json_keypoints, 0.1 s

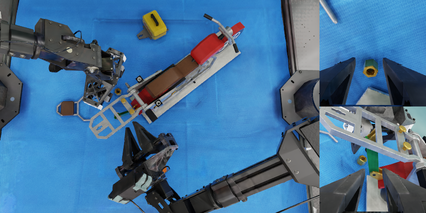R -88 52 120, 85 48 -22, 53 -70 49, 20. L 37 123 33, 1 0 -100, 92 -38 1, 31. Camera -141 5 675, 19 -3 -98, 1 -100 4
{"right": {"points": [-189.1, -6.3, 146.9, -98.0, 65.6, 110.4, -77.1, 38.0, 129.8]}, "left": {"points": [36.4, 122.7, 153.1, 60.5, 113.0, 33.3, 13.8, 132.4, 33.0]}}

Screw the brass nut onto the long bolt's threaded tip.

{"right": {"points": [-189.3, -6.0, 147.2, -98.1, 65.8, 110.7, -77.3, 38.3, 130.1]}, "left": {"points": [34.1, 114.5, 145.9, 59.3, 103.8, 26.2, 11.3, 123.6, 25.6]}}
